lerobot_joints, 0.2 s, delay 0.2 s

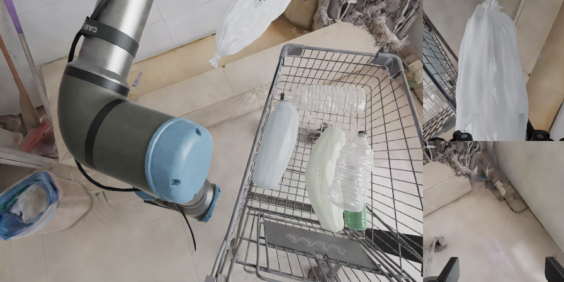R joints -72 -54 -110 -79 83 14, 373 -529 845, 48 0 -88, 3 -100 1, 88. L joints -97 -97 -71 -104 90 -153, 505 283 824, -4 3 -100, 57 82 0, 45. Camera -16 198 1360, 23 17 -96, 24 -96 -11
{"right_j1.pos": -71.8, "right_j2.pos": -54.2, "right_j3.pos": -110.5, "right_j4.pos": -79.3, "right_j5.pos": 82.7, "right_j6.pos": 14.5, "right_grip.pos": 100, "left_j1.pos": -97.0, "left_j2.pos": -96.8, "left_j3.pos": -71.1, "left_j4.pos": -103.8, "left_j5.pos": 90.3, "left_j6.pos": -152.6, "left_grip.pos": 51}

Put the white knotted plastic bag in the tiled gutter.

{"right_j1.pos": -71.8, "right_j2.pos": -54.2, "right_j3.pos": -110.5, "right_j4.pos": -79.3, "right_j5.pos": 82.7, "right_j6.pos": 14.5, "right_grip.pos": 100, "left_j1.pos": -91.8, "left_j2.pos": -104.4, "left_j3.pos": -73.3, "left_j4.pos": -90.9, "left_j5.pos": 91.1, "left_j6.pos": -140.8, "left_grip.pos": 11}
